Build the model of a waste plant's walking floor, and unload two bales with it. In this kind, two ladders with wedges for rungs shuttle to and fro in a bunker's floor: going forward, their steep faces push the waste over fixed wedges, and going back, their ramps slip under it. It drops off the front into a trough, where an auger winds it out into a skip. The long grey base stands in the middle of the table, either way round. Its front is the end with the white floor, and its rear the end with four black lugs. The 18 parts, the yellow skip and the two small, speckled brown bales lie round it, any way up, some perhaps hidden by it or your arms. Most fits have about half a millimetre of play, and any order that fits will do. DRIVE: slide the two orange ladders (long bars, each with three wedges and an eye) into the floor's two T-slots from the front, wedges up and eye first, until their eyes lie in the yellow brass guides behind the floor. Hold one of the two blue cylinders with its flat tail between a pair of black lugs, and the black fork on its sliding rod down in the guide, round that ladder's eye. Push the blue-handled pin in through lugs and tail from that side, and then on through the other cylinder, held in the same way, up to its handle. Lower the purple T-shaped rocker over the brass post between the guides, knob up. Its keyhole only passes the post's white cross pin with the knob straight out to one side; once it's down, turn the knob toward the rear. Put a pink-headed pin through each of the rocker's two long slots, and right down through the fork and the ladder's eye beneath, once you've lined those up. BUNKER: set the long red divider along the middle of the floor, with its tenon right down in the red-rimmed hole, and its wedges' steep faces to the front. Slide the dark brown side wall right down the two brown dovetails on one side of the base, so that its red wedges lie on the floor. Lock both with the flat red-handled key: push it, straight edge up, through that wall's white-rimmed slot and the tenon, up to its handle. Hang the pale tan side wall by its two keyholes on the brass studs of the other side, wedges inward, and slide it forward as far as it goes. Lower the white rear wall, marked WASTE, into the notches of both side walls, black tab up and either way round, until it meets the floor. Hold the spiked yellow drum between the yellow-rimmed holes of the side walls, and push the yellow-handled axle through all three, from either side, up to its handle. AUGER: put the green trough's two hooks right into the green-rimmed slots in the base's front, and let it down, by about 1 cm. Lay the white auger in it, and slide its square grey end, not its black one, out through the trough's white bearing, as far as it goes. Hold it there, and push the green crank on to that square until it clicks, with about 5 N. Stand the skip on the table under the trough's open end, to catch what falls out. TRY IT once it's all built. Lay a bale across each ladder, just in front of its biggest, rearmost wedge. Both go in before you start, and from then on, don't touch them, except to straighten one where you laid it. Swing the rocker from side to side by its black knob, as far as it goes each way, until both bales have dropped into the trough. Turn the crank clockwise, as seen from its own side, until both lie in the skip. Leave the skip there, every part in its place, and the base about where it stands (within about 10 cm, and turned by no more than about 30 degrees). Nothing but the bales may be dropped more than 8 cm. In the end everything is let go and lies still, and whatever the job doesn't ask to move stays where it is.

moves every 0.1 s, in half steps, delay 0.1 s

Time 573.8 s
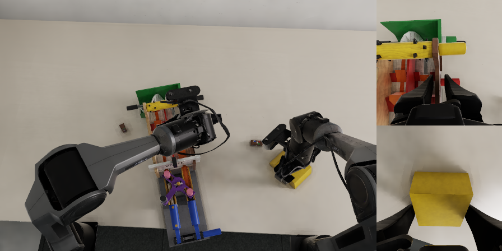C568 R573710302516597480576501565085 L495687334486589544598505519019

R492452508 L505460482
R491446511 L505450482
R490462507 L501462488
R492478502 L500476494
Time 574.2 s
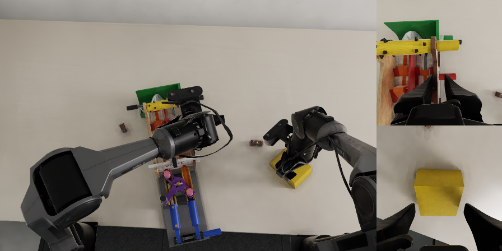C568 R573703304517597481576499565085 L496683331488589544598504519019

R494490502 L498486500
R494494502 L498490500
R494494504 L498490502
R494494504 L498490502
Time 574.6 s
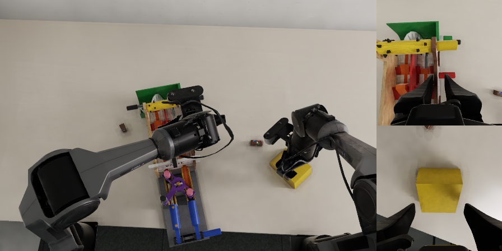C568 R572702304517597480576500565085 L496681330488589544598504519019

R496496502 L498492500
L498494500
hold
hold
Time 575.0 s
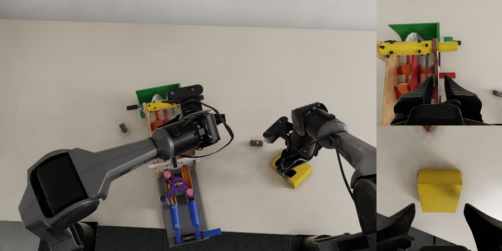C568 R572701304517597480576500565085 L496680331487589544598505519019

hold
hold
R500500500500500500460 L494490492500514508481
R500500500500500500460 L489478485501530514481
R500500500500500500460 L485470479501540520493
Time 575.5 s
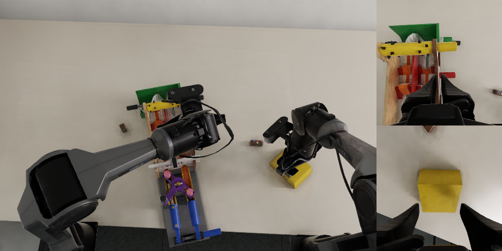C568 R572701304517597480576500565061 L496679330488588545599505516004

R500500500500500500471 L479472477501544526500
R500500500500500500484 L477476475503544528500
R500500500500500500495 L479478475503546528500
L479480475503546526500
